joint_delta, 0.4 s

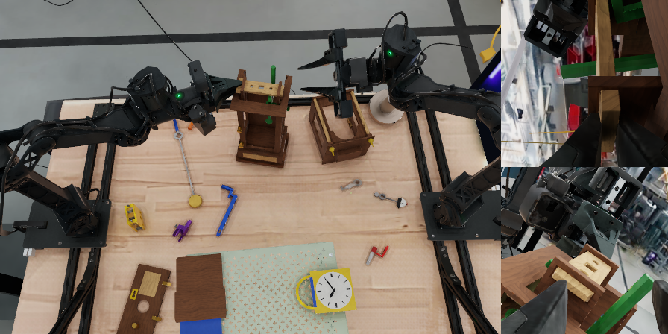R joints -51 88 51 43 -59 -27, 222 -95 322, -13 99 5, 85 8 52, 38. L joints 35 87 47 40 17 90, 227 52 301, 32 -95 0, 0 0 -100, 7. Camera -287 1 1009, 41 3 -91, -1 -100 -4

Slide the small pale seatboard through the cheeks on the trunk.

R500500500500500500499 L501500501499501495515
